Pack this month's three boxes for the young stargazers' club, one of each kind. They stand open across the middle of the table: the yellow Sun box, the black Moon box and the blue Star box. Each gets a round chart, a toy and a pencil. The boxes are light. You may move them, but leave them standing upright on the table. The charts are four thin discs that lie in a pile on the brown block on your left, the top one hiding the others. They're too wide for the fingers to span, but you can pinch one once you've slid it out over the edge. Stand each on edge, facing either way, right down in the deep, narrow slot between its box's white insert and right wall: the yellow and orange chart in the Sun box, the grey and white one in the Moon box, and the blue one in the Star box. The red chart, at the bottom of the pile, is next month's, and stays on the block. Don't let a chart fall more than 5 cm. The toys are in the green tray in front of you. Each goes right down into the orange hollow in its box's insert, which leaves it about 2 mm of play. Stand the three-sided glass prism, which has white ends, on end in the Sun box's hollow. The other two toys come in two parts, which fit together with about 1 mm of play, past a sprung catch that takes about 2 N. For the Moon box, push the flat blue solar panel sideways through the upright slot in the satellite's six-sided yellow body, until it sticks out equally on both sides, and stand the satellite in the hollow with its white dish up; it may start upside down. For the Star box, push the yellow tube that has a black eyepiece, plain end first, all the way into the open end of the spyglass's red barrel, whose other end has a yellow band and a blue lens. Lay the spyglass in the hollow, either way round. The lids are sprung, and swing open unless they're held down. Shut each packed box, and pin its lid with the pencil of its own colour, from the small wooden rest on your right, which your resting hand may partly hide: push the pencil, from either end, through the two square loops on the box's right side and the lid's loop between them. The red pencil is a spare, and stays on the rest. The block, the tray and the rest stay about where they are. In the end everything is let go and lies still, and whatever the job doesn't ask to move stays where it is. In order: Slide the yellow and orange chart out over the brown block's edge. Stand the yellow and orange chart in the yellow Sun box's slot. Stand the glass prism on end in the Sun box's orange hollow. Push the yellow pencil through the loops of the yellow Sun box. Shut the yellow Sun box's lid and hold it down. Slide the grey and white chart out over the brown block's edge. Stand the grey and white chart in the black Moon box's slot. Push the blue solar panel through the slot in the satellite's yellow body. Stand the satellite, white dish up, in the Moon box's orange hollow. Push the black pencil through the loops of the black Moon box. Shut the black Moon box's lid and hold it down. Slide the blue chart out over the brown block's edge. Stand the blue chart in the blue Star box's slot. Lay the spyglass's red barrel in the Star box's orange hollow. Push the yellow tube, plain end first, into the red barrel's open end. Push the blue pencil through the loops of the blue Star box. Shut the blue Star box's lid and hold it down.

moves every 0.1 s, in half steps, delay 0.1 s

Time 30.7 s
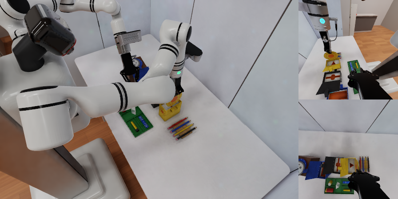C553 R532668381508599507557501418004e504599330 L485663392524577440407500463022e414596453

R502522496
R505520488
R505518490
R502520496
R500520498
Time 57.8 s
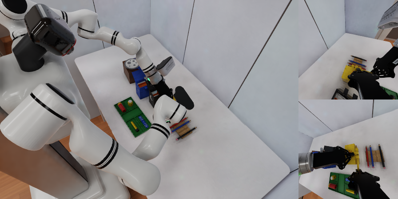C553 R518693368497588548552542426007e494623282 L532688380553576463443500418000e438611426

R508500507
R508500507
R508498507
R508498505
R504500504
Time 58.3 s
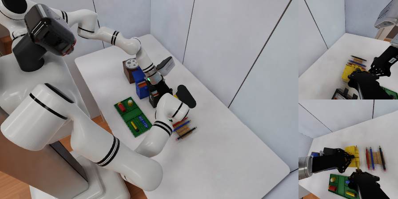C553 R520693370497588548552542426007e495622284 L532688380553576463443500418000e438611426

hold
hold
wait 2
R500500500500500500514
R500500500500500500507
R500500500500500500505
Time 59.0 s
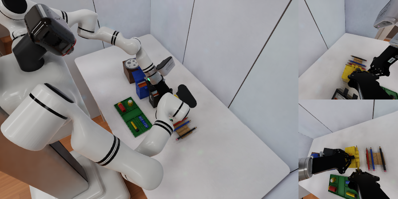C553 R521693370497588548552543426012e496622285 L532688380553577463443500418000e438611426

hold
hold
hold
R501476486 L498478504
R502452472 L496456506
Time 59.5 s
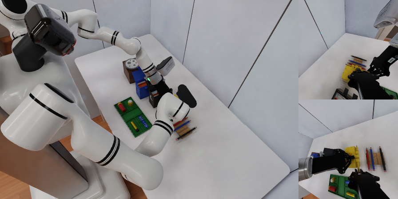C553 R521692370497587548552543426015e496622284 L531687380552577463443499418000e438610427

R505464476 L494458536510506499500
R503492486 L488472563520512501500
R500502494 L482480573522512503500
R500502496 L484478569520512503500
R500502496 L482480571520512503500
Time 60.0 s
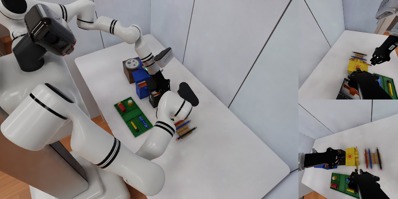C553 R521687368497587549552543426015e497620282 L527681392547583469437507423000e437604434

R500502496 L484480569520512503500
R500502496 L484480569520512503500
L484480569520512503500e493480518
L482480569520512503500e491482517
L482482567518512503500
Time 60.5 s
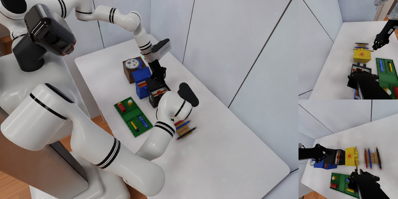C553 R521687367497587548552543426015e497620281 L521678410540589480428517432000e436597439

L482482569518512503500
L484480571520512503500
L482484569520510503500
L478488567518510501500
L476490568518510501500
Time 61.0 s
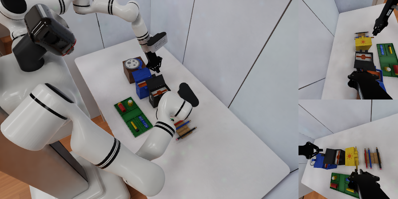C553 R521687367497587548552543426015e497620281 L515676427535593492421525444000e433592443

L470498568516508503500
L468502564516508501500
L466504562516508501500e467506520
L464508562514506501500e465510518
L462512558512504501500
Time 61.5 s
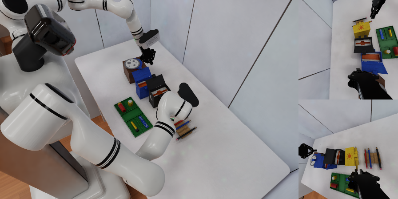C553 R521687367497587548552543426015e497620281 L506677444532595503416530454000e427591448

L459514557510504499500
L463514554510504499500
L467514550510504499500
L474510540508504500500
L480506531506502498500
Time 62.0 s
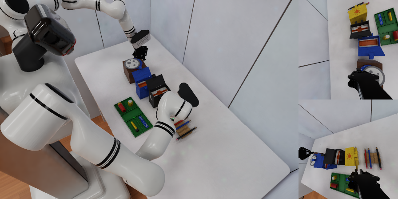C553 R521687367497587548552543426015e497620281 L495681457531595511415532459000e418592452

L487504523504502498500
L495510512
L502514504
L504514500
L506512498502502498500
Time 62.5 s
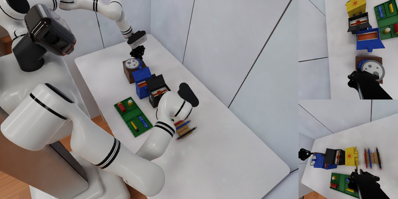C553 R521687367497587548552543426015e497620281 L492684462531594513414533461000e415593453

L506510500
L504508496
L506508496
L504508498
L506506498
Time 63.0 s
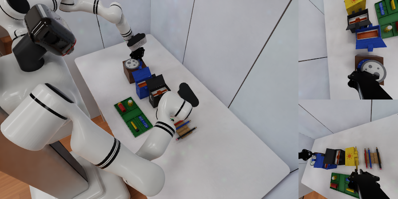C553 R521687367497587548552543426015e497620281 L491687463531594514414534461000e415595453

L506502498
L508498496
L508498496
L508498496
L504498498
hold
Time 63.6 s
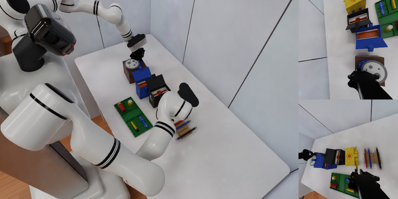C553 R521687367497587548552543426015e497620281 L492688463531594514414534461000e415596453

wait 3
L498500498
L496502496
L488502497
L484502497
L488502499
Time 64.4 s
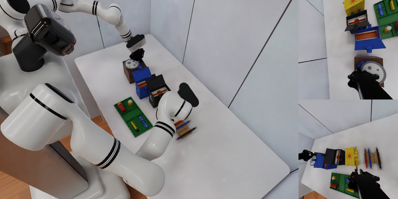C553 R521687367497587548552543426015e497620281 L491688461532594514414535462000e413596453

L488502499
L488500499
L486500499
L488500499
L486502499
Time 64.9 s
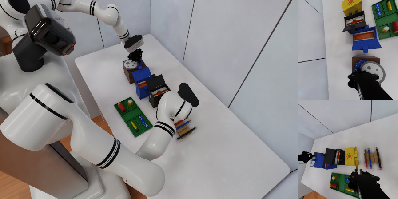C553 R521687367497587548552543426015e497620281 L489688460532594514414535462000e411595454

L486502499
L488502501
L494502502
L496502502
hold
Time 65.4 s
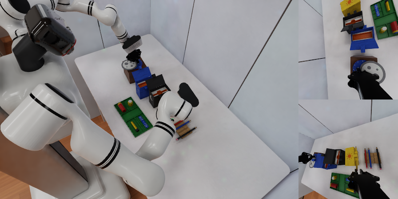C553 R521687367497587548552543426015e497620281 L487688460532594514414535462000e408596454

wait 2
L486488495505502492500
L473474490509502481500
L459484490512502473500
L453496493516502469500
L449504485514504469500
L449506483514502469500
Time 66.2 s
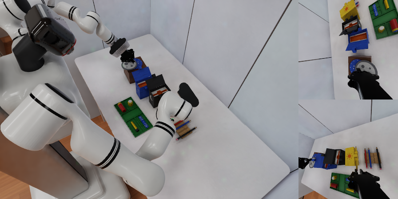C553 R521687367497587548552543426015e497620281 L480685456551583522423555468000e389600453

L451504481514500467500e364578412
L452504477512500467500e357592363
L450506477510500467500
L450506475508498467500
L457508481508494465500
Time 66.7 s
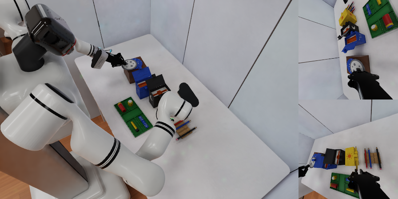C553 R521687367497587548552543426015e497620281 L469684452573562529441579481000e358617426

L467506484508492465500
L479506491510492465520
L490504499510490465520
L496504498512490465516
L498502498512492465500
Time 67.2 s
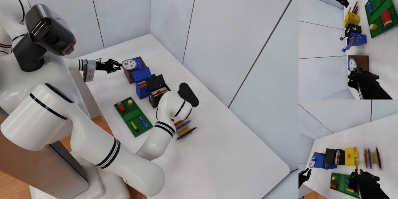C553 R521687367497587548552543426015e497620281 L462687449586535538467594488018e354625399

L506502502514492463500e558542502
L516496505516492463500e582548523
L522490507509496475500
L526486504503500490500
L517492509
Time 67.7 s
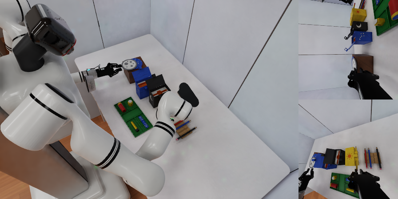C553 R521687367497587548552543426015e497620281 L463688449589510544491600496019e367633399

L510500507
L510498507500498500491e502498526
L510498507500498500491e500498530
L507496512500500498493
L502496508500500500488
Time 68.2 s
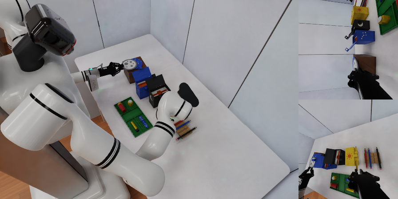C553 R521687367497587548552543426015e497620281 L466687451589509545492600496011e368633402

L502500502500500500490
hold
hold
hold
hold
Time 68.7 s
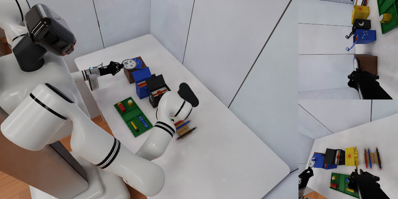C553 R521687367497587548552543426015e497620281 L467687451589508545492600496004e367633402

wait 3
L483484489492496500497
L467468478486492499497
L489456487478484495497
L526454504472480494498
L551446509467478490498
L547450511467478492498
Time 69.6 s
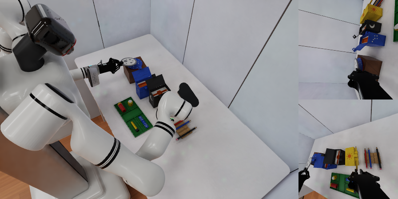C553 R521687367497587548552543426015e497620281 L468679449584515552496597478004e361630393

L549448509467478490498e541508417
L549448509465476490498
L551450507465476488498
L536462504471484490498
L550456501463482490498e527522546
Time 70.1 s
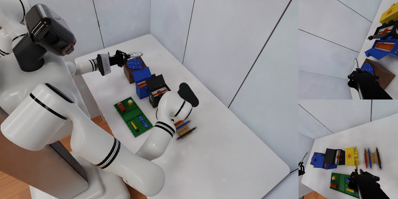C553 R521687367497587548552543426015e497620281 L477669452576524561505591459004e369632381

L562450498455478489498e546532569
L576452491447476489498e574540594
L583462479441480494498e603538610
L584462471445484493498e623528611
L571454476457486493498
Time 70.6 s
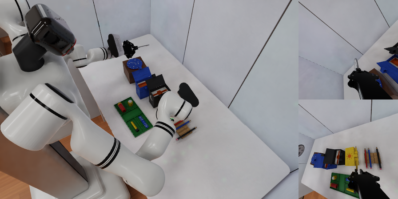C553 R521687367497587548552543426015e497620281 L489658455565538566523573436004e382638395

L557450484466484494498
L552458471466486494498e624480558
L554460459466488494498
L543472447468492500498
L538480432466496500498e589462517
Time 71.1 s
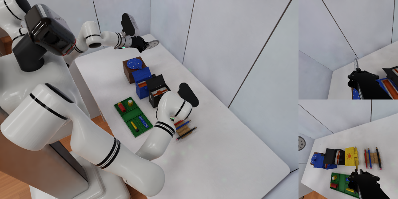C553 R521687367497587548552543426015e497620281 L502649449558556559536547419004e412635410

L525490446476500499498e555470521
L515494453482500501498
L509504443478500503498
L515504423474504502498
L509502451484502501498e523482513
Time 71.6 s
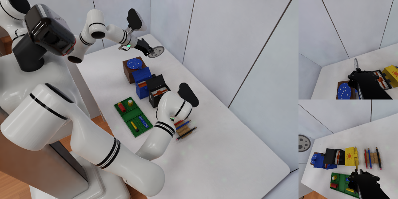C553 R521687367497587548552543426015e497620281 L508648434557569545536528411004e426629410

L507506453484500505498e529478510
L509512447481498509498
L512512439479500509498
L514522437477496515498
L516530439473492522498e554452497
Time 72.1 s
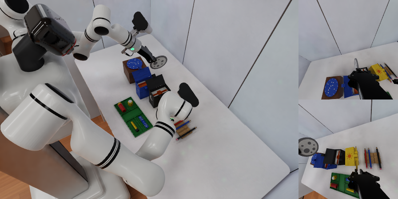C553 R521687367497587548552543426015e497620281 L510652420552579532537513408004e434624409

L519532443474490526498e556444499
L517530457478490527498
L518526461482490525498
L516522465483492521498
L512516473487494517498e531448508
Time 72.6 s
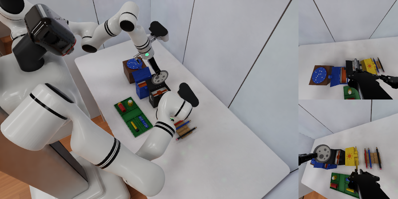C553 R521687367497587548552543426015e497620281 L514662407529594517544502410004e446612406

L511512481493496508498e519464513
L509508491498498502498
L505510492498498502498
L504510492
L504506492
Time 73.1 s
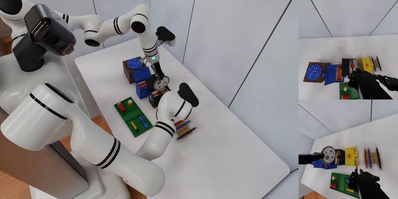C553 R521687367497587548552543426015e497620281 L516666403523597512546500411004e450605407

L502506492e505486514
L502506492498500502498e505484516
L502504500
L504504500
hold
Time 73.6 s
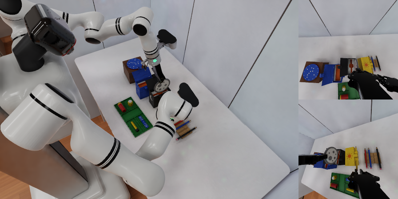C553 R521687367497587548552543426015e497620281 L517668401522597511547500412004e451603408

Le502492504
Le502492506
L498496504
L498496504
L498496502
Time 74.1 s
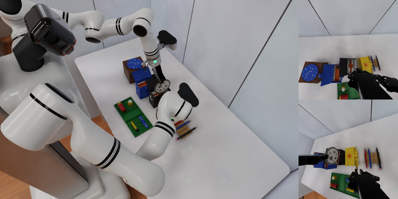C553 R521687367497587548552543426015e497620281 L517669401522597511546499411004e451603408

hold
hold
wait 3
L500510502
L502518502500498500498
L502522496
